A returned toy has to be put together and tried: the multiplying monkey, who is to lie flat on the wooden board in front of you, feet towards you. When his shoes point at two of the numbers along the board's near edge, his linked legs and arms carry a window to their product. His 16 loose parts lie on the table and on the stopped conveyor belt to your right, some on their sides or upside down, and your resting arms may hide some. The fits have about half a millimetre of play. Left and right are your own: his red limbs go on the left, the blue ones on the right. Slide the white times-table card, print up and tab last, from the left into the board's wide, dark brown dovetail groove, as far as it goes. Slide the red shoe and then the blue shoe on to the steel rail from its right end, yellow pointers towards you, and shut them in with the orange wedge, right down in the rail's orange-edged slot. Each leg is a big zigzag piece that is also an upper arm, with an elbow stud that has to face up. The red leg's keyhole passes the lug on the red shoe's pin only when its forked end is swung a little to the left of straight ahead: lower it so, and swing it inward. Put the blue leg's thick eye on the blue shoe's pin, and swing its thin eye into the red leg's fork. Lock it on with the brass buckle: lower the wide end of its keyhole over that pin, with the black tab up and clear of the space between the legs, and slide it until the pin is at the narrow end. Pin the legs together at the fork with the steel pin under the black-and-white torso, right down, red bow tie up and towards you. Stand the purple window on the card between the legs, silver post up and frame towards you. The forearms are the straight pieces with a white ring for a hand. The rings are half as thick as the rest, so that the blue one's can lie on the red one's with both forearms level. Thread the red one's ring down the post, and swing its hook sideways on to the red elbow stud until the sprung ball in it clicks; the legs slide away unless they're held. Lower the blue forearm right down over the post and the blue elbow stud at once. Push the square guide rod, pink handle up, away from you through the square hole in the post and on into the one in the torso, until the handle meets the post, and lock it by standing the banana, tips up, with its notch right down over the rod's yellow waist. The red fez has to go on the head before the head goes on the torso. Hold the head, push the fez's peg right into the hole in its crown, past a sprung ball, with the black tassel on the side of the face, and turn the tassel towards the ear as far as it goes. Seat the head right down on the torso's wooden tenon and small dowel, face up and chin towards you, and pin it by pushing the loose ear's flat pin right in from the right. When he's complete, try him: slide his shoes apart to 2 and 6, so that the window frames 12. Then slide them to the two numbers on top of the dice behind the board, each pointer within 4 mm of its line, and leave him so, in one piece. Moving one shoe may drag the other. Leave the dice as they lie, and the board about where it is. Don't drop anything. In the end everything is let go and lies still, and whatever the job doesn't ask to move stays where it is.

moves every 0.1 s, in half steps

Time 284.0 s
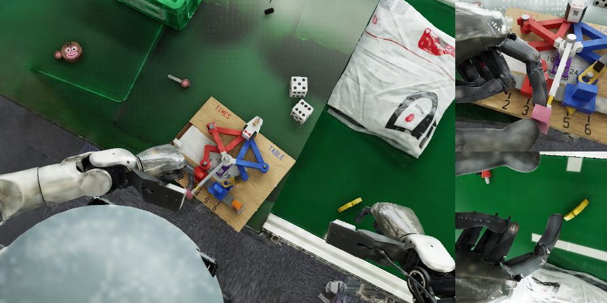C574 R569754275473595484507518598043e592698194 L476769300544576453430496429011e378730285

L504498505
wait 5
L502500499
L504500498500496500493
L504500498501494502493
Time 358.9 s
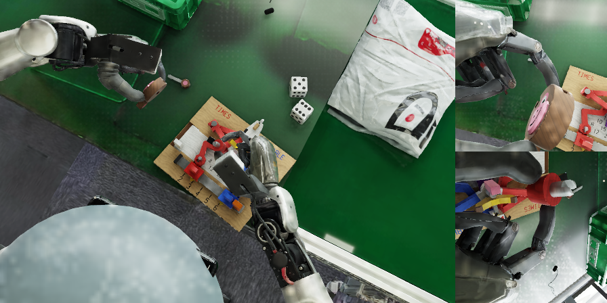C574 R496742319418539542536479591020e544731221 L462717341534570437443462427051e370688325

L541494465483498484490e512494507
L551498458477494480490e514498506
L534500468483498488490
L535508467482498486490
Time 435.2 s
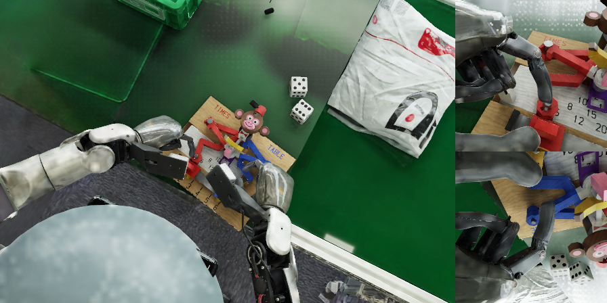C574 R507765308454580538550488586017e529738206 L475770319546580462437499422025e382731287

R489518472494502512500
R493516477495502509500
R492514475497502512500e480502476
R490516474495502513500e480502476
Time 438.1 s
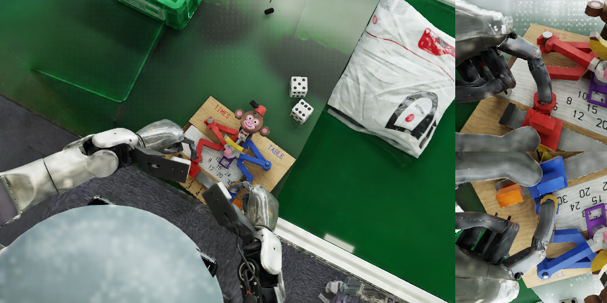C574 R500773299441573535552501585017e523739198 L476773318547580462438499421025e383732286

R492506506 L503512496
R492504506e511500510 L502510499
R494506505e514500511 L504510498
R500510504 L504510498
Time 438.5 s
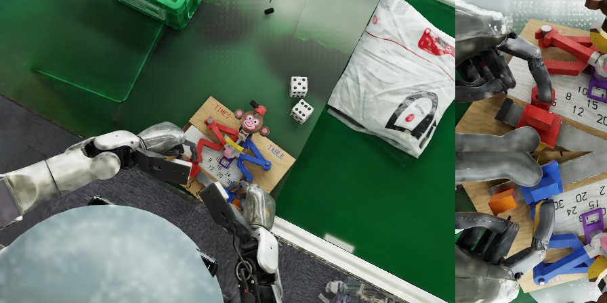C574 R499775300441573535552501585017e524739200 L477776317547580462438499421025e384732285

R500506504 L503506501
R498498505500498500481 L501502502501500502477
R497496504500498500481 L501500502503500501477
R497496504500498500495 L502498499502502499495
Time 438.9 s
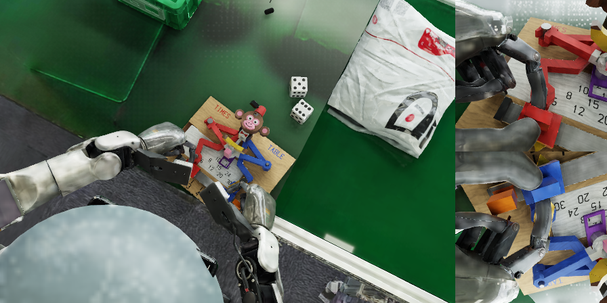C574 R499776300441573534552501586009e524739200 L477776317546580463439499421009e385732285

R497496504503500501495 L502498499500500500495
R499496503503500501495 L502500499500500500495
R499496503
R499496503
R499496503
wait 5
L501500502
R502498504 L502500504
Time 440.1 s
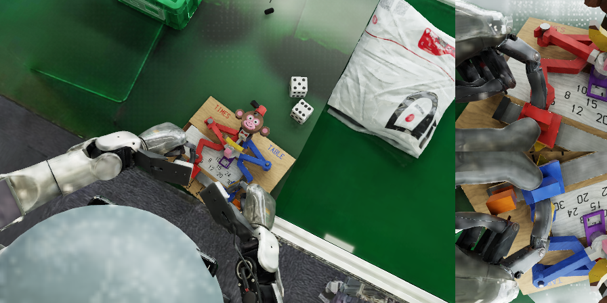C574 R499776300441573534552501586009e524739200 L477776317546580463438499421009e385732285

R504498503 L500500504
R504498500 L498498505
R506498499 L494498510
R508498498 L490500511
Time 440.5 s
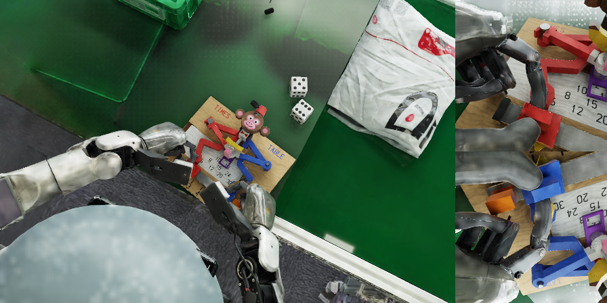C574 R499776300441573534551501586009e524739200 L477776317546580462438499422009e385732286

R508498498 L492500511
R508498498 L492500511
R510498497e516500497 L488500512
R509498496e518500496 L487500515
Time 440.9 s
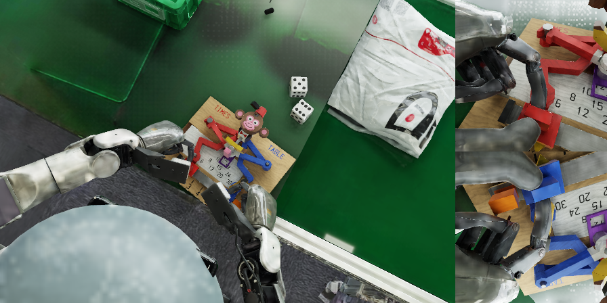C574 R500776299440573534551502586009e526739200 L475776318546580462438499422009e384732286

R509498496 L488500512
R510498497 L490500511
R508498498 L494500510
R506498499 L495500507
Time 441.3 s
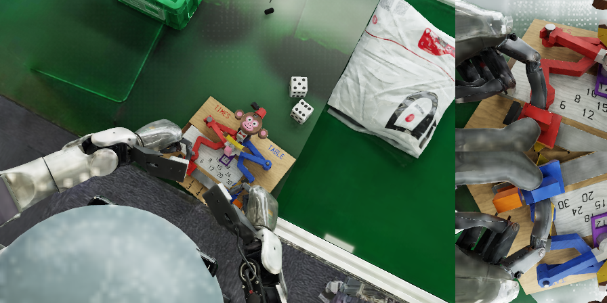C574 R500776299441573534551502586009e527739200 L475776319546580462438499422009e384731286

R506498499 L495500507
R504498500 L495500507
R504498500 L496500506
R504498500 L498500505
R504498500 L498500505
R504498500 L498500505
R504498500 L499498503
R504498500 L499498503
R504498500
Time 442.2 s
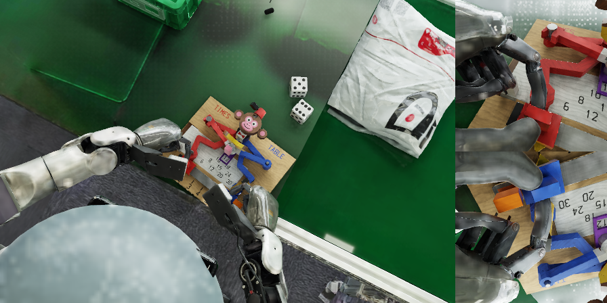C574 R500776299441573534551501586009e527739199 L474776320546580462438499421009e383731286

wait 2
L499500498
L496500495
L497500495
L501500493
L505500491
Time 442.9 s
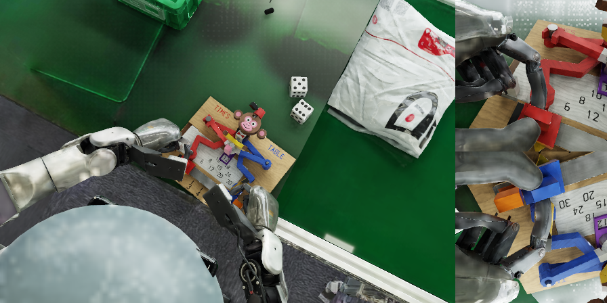C574 R500776299441573534551501586009e527739199 L474776319546581463439499421009e383731286

L508500489
L513500485
L515500481
L517500481
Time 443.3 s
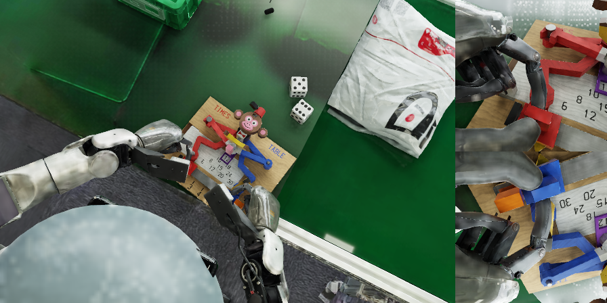C574 R501776299441573535552501586009e527739199 L475776319546581464439499421009e384732286

L516500479
L516500479
L516500479
L514500482
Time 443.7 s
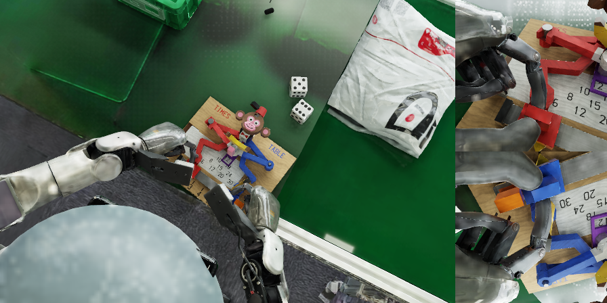C574 R501776299441573535552501586009e527739199 L477776317546581464439499420009e385732285

L514500482
L514500482
L514500482
L512500483
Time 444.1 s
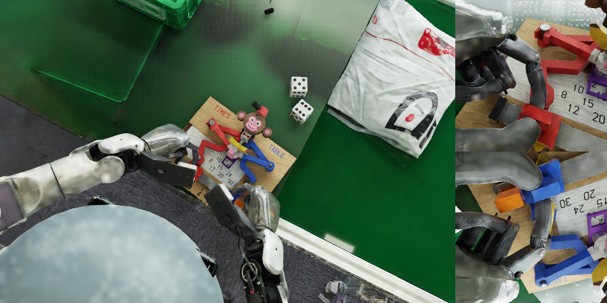C574 R501776299441573535552501586009e527739199 L479776316546581464439499420009e386733284

L512500483
L508500485
L507500488
L506500488
L506500488
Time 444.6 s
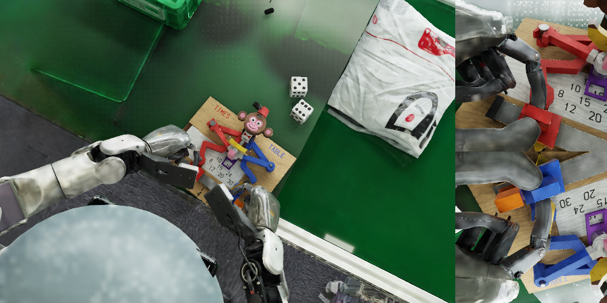C574 R501776299441573535552501586009e527739199 L479776315546581464439499421009e387733284

L506500488
L505500491
L503500492
L501500493
L501500493
L502500495
L502500495
L502500495
L502500495
L502500495
L502500495
L502500495
L502500495
L502500495
R500500500500500500514 L502500495
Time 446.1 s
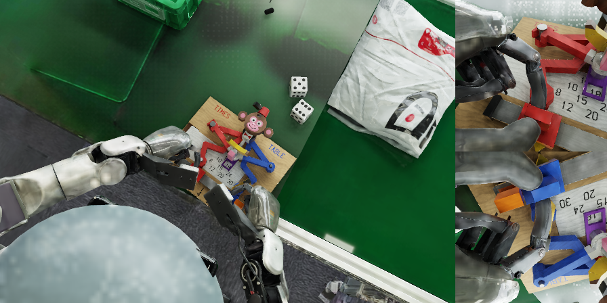C574 R501776299441573535552501586009e527739199 L480776315546581463439499421009e387733284

R500500500500500500514 L500500496
R500500500500500500507 L500500496
R508524489492500497500 L502500495
R506522490492500497500 L502500495
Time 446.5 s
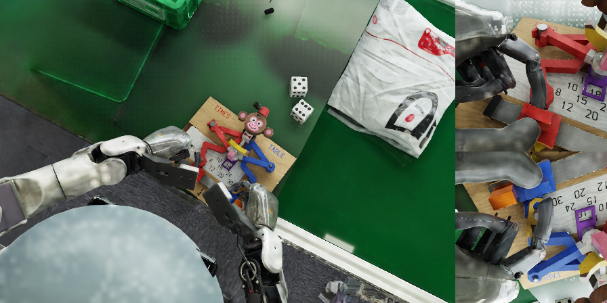C574 R500774300440572536551500586014e527739200 L480776315546581463439499421009e387733284

R505512493 L500500496
R505506496 L500500496
R503504496 L500500496
R501504497 L500500496
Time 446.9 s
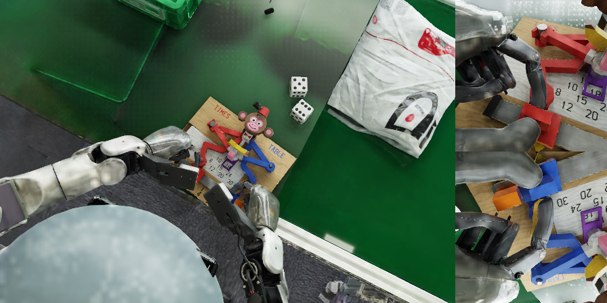C574 R501775299441573535551501586014e528739199 L480776315546581463439499421009e387733284

L500500496
L500500496
L500500496
L500500496
L500500496
L500500496
L500500496
L500500496
L500500496
L500500496
R505486497 L500500496
R509474496 L499500494
R518464491 L501500493
R525462488499498498500 L503500492
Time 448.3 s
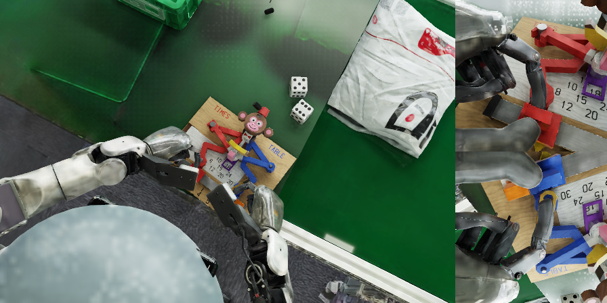C574 R503770298441573534551501586014e530739197 L480776315546581463439499421009e387733284

R545472483497492493525 L505500491
R561480479495486489525 L506500490
R575482480493486486513e545496487 L508500489
R548486490497492490500e517498494 L508500489
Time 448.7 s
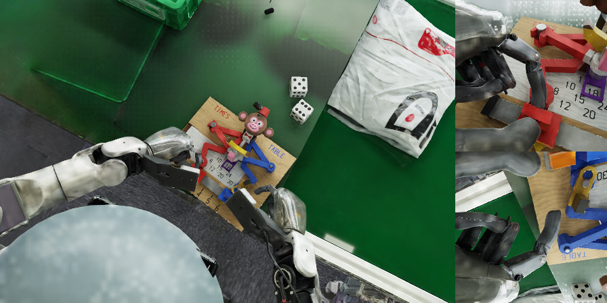C574 R515767293444579525544502590036e539738194 L480776314546581463439499421009e387733284

R541486489497492493500 L508500489
R552486479493488490500 L510500489
R574480482493488486500 L512500488
R547486491496492491500 L508500489
